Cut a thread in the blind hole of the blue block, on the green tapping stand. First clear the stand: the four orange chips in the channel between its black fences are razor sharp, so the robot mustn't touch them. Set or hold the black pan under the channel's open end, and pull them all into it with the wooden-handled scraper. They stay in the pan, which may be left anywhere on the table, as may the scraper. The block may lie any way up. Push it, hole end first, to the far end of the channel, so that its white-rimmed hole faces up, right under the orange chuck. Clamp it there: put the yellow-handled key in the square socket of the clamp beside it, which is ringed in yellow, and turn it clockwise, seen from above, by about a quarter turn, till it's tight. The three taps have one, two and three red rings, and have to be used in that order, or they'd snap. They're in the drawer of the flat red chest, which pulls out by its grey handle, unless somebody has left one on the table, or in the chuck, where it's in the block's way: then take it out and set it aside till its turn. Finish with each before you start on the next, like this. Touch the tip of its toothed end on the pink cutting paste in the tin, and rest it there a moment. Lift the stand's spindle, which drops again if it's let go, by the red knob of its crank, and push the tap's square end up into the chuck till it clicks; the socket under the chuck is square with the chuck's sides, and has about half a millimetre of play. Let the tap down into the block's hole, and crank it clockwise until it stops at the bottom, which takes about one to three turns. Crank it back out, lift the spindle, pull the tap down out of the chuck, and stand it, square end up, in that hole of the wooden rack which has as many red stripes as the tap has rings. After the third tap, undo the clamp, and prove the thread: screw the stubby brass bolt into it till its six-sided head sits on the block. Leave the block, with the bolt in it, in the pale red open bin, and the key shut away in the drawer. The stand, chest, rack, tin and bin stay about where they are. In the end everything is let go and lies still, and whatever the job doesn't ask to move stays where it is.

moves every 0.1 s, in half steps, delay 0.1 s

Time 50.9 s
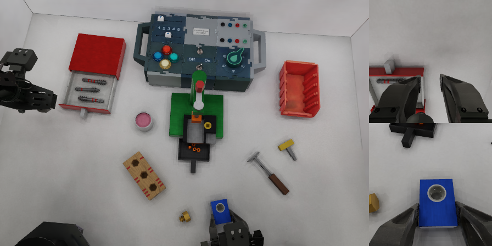C574 R533691243486565575598500518044 L410677316502599513401501513030

hold
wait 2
R497472506
R493446513
R481444536500506502490
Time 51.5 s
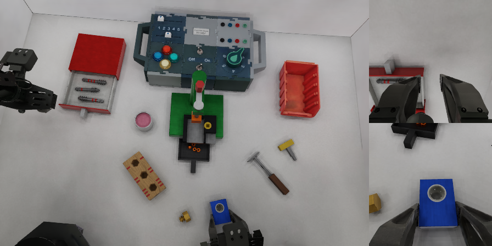C574 R532688243485565575598500520044 L410677316502599513401501513030

R476460554498512502490
R470474571498516502490
R456478576500514506490
R452482574500512506490
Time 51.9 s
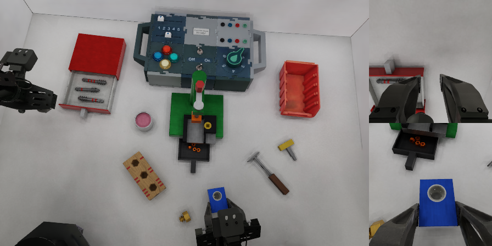C574 R529682252491565575599498514044 L410677316502599513401501513030

R452482576500512506490
R452482580500512506490
R456482580502512506490
R461486585502512506490
